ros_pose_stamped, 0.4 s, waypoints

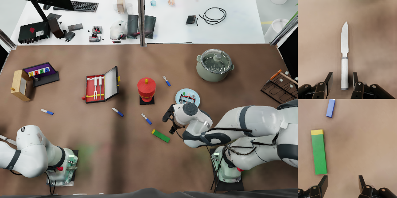R 176 -200 100, 5 8 -100, 80 -59 -1, 60. L 156 1002 82, -18 -42 -89, -92 39 1, 41. Camera -150 -28 1208, 44 -1 -90, -1 -100 0
right_pose: {position: {x: 0.1756, y: -0.1997, z: 0.1004}, orientation: {x: -0.892, y: -0.450, z: -0.041, w: 0.024}}
right_gripper: {position: 0.0600}
left_pose: {position: {x: 0.1556, y: 1.0021, z: 0.0817}, orientation: {x: 0.539, y: -0.808, z: 0.127, w: 0.199}}
left_gripper: {position: 0.0409}

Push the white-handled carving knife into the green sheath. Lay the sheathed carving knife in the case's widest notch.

right_pose: {position: {x: 0.1189, y: -0.1595, z: 0.0839}, orientation: {x: -0.875, y: -0.482, z: -0.043, w: 0.025}}
right_gripper: {position: 0.0596}
left_pose: {position: {x: 0.1584, y: 1.0023, z: 0.0824}, orientation: {x: 0.539, y: -0.808, z: 0.127, w: 0.198}}
left_gripper: {position: 0.0404}
